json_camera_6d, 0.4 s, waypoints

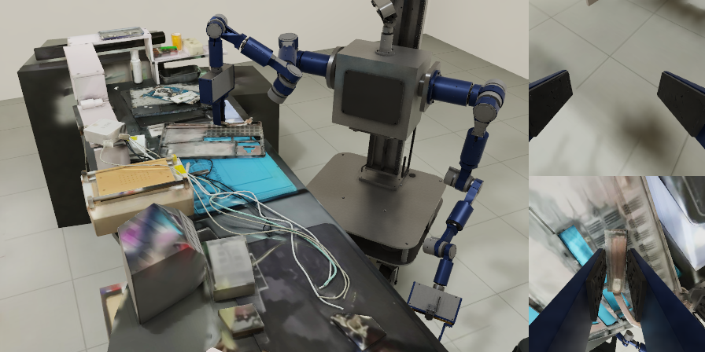R -152 -190 1785, 0 85 53, 42 -48 77, 19. L 498 525 1682, -35 92 -16, -88 -27 39, 86. Base. Head -58 29. Camera 865, 0 -84 -54
{"right": {"position": [-0.152, -0.190, 1.785], "rotation": [-0.906, -0.225, 0.359, 0.423, -0.481, 0.768], "gripper": 0.019}, "left": {"position": [0.498, 0.525, 1.682], "rotation": [-0.318, -0.276, -0.907, -0.880, -0.271, 0.391], "gripper": 0.086}, "base": [0.000, 0.000, 0.000], "head": [-1.019, 0.499]}

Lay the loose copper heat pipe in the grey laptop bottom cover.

{"right": {"position": [-0.145, -0.188, 1.784], "rotation": [-0.906, -0.225, 0.359, 0.423, -0.481, 0.768], "gripper": 0.000}, "left": {"position": [0.498, 0.526, 1.682], "rotation": [-0.318, -0.277, -0.907, -0.880, -0.269, 0.391], "gripper": 0.086}, "base": [0.000, 0.000, -0.001], "head": [-1.009, 0.499]}
